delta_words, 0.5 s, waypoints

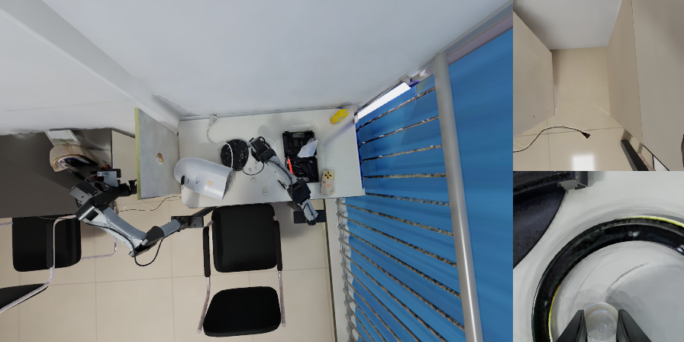R -2 1176 189, -24 94 24, 71 0 70, 19. L -639 888 -3, -1 88 48, 100 -1 4, 98. Camera 1207, -1 100 5, 100 1 0

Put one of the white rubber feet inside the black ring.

R right 2 down 18 away 5 tipaway 1 tipleft 1 close 19
